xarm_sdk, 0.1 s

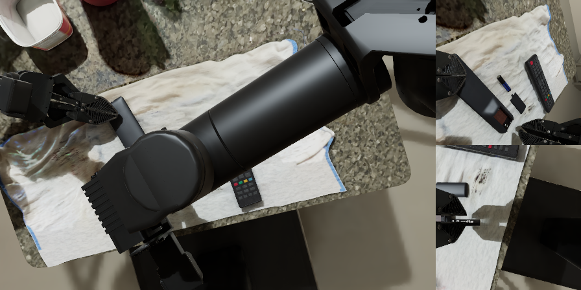R 159 24 49, -12 -4 -99, -30 96 0, 10. L 328 88 29, -34 -69 -63, -89 46 -2, 2. Camera 254 -94 717, -4 1 -100, -23 -97 0
right.set_servo_cartesian([158.9, 24.5, 49.2, -179.9, -7.2, -162.8])
right.set_gripper_position(76)
left.set_servo_cartesian([328.2, 87.6, 29.5, -177.9, -50.6, -119.2])
left.set_gripper_position(19)

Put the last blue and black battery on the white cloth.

right.set_servo_cartesian([153.4, 23.1, 39.2, -179.9, -8.2, -162.7])
right.set_gripper_position(30)
left.set_servo_cartesian([323.9, 94.0, 20.5, -179.8, -49.5, -117.7])
left.set_gripper_position(16)
